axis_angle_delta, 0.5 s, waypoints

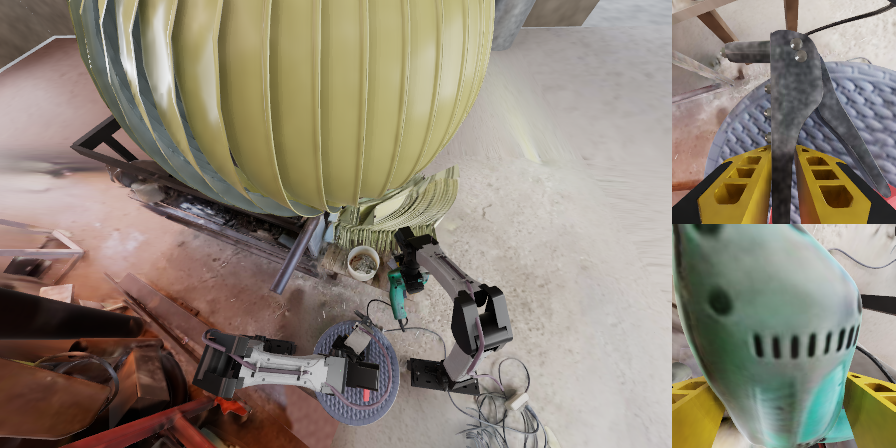R 307 -191 43, -10 -7 -99, -94 -31 12, 87. L 61 -2 64, 41 -15 -90, -50 -86 -8, 16. Camera 53 5 887, 48 11 -87, 12 -99 -6

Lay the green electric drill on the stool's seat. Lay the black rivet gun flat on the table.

right position: -5.1 1.4 8.6; rotation: -0.26 -0.05 0.96 20.6; gripper: 4.7
left position: -8.1 0.0 6.9; rotation: -0.45 0.04 -0.89 16.6; gripper: 0.0
